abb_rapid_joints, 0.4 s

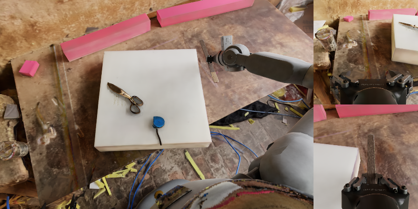R joints 23 9 -85 93 117 -20 33, 533 -571 113, 56 -24 -79, -41 -91 -1, 22. L joints 130 -71 -73 -136 -29 30 31, 297 328 150, 78 -25 -58, -28 -96 3, 102. Camera 96 33 946, 38 -24 -89, -53 -85 0
T_ROB_R: MoveAbsJ [23.2,9.1,-84.7,92.8,116.8,-19.8,33.0], vmax, fine, tool0;
T_ROB_R: g_MoveTo 22.3;
T_ROB_L: MoveAbsJ [129.5,-71.2,-73.4,-136.5,-29.0,30.3,31.0], vmax, fine, tool0;
T_ROB_L: g_MoveTo 101.8;

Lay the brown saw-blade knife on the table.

T_ROB_R: MoveAbsJ [17.8,12.2,-88.4,83.5,110.9,-15.6,19.8], vmax, fine, tool0;
T_ROB_R: g_MoveTo 0.0;
